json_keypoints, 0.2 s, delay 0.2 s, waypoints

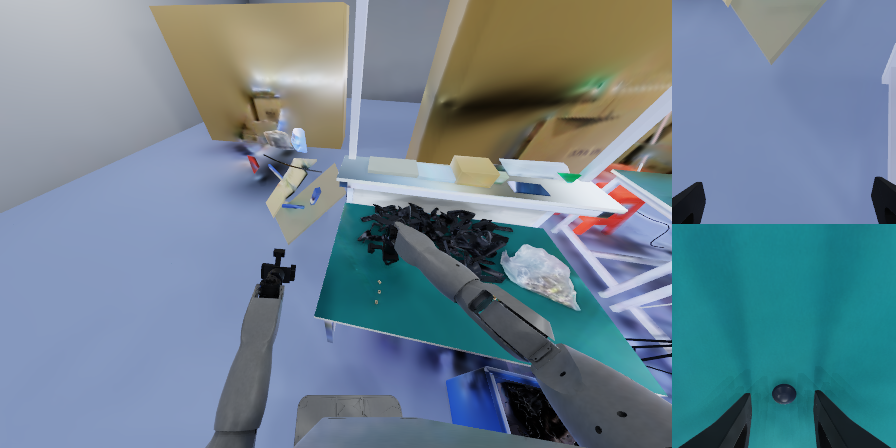R 668 -190 18, -1 0 -100, 99 -13 0, 33. L 595 305 83, 78 11 -62, 1 -99 -17, 89. Base. Camera 157 60 817, 69 0 -72, 0 -100 0
{"right": {"points": [668.2, -189.6, 138.2, 641.1, -186.4, 18.3, 694.0, -193.6, 18.1]}, "left": {"points": [502.2, 292.1, 157.3, 595.8, 251.7, 73.8, 595.0, 359.2, 92.0]}, "base": [0.0, 0.0, 0.000]}

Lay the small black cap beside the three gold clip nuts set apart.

{"right": {"points": [668.8, -188.4, 133.9, 641.6, -186.3, 14.0, 695.0, -193.2, 13.8]}, "left": {"points": [502.7, 292.2, 157.3, 596.4, 251.7, 73.9, 595.6, 359.2, 92.1]}}
